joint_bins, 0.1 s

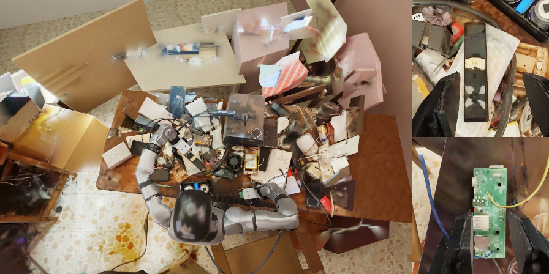R joints -61 -101 107 -8 16 -26 34, 122 -249 18, -8 37 -93, 98 22 0, 31. L joints -95 48 -95 43 -48 -27 -92, 287 84 121, -39 -46 -80, -77 64 1, 58. Camera 63 -17 1096, 31 1 -95, 6 -100 1

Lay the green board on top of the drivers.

120 119 122 105 133 145 137 0 128 128 128 128 128 128 128 184
